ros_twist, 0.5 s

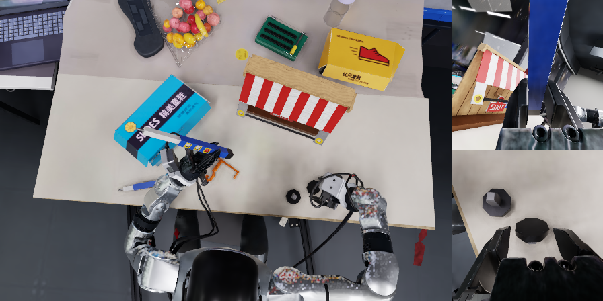R 263 -235 28, 17 57 -81, 96 -29 0, 57. L 290 68 222, 60 -63 49, -79 -41 45, 18. Camera 154 24 919, 19 3 -98, 17 -99 1

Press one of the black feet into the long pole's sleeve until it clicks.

right_twist: {linear: {x: 0.002, y: 0.010, z: -0.015}, angular: {x: 0.00, y: 0.00, z: 0.00}}
right_gripper: {position: 0.058}
left_twist: {linear: {x: 0.000, y: 0.000, z: 0.000}, angular: {x: 0.00, y: 0.00, z: 0.00}}
left_gripper: {position: 0.003}
